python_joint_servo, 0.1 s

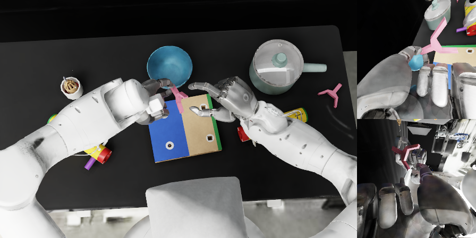R joints 68 -55 3 95 -85 -49 28, 460 -51 252, 30 92 -26, -70 2 -72, 52, tips -60 -61 200, -58 -124 200, -30 -76 98, -10 -80 92, 9 -86 81. L joints 117 -30 -35 91 76 -38 -24, 512 7 206, 42 -86 -30, -38 13 -92, 9, tips -40 87 187, -42 104 189, -25 80 97, -5 82 91, 13 87 82. Camera 124 27 1283, 26 -3 -96, -11 -99 0
right.servo_j([1.180, -0.954, 0.058, 1.653, -1.481, -0.863, 0.489])
right.gripper.move(0.052)
right.move_thumb(-0.060, -0.061, 0.200)
right.move_index(-0.058, -0.124, 0.200)
right.move_middle(-0.030, -0.076, 0.098)
right.move_ring(-0.010, -0.080, 0.092)
right.move_little(0.009, -0.086, 0.081)
left.servo_j([2.040, -0.532, -0.608, 1.596, 1.327, -0.662, -0.420])
left.gripper.move(0.009)
left.move_thumb(-0.040, 0.087, 0.187)
left.move_index(-0.042, 0.104, 0.189)
left.move_middle(-0.025, 0.080, 0.097)
left.move_ring(-0.005, 0.082, 0.091)
left.move_little(0.013, 0.087, 0.082)

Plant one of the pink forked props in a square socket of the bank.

right.servo_j([1.179, -0.928, 0.056, 1.632, -1.489, -0.873, 0.485])
right.gripper.move(0.029)
right.move_thumb(-0.054, -0.073, 0.198)
right.move_index(-0.052, -0.111, 0.197)
left.gripper.move(0.001)
